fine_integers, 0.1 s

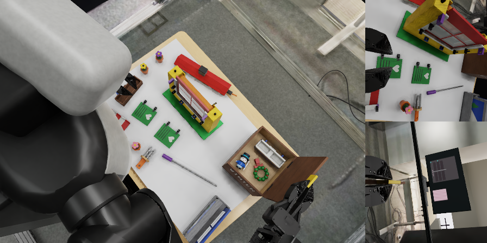R 413 -442 325, 98 15 -14, 13 -98 -17, 7. L 199 169 173, 24 -59 -77, -93 -37 0, 22. Camera 117 -236 1142, 15 19 -97, 78 -62 0
41263,-44229,32489,-22225,215,-19097,662,19856,16871,17317,21932,-14800,7860,2212

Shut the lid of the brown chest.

41261,-44215,32390,-22259,312,-19145,0,19856,16881,17304,21933,-14800,7860,2140
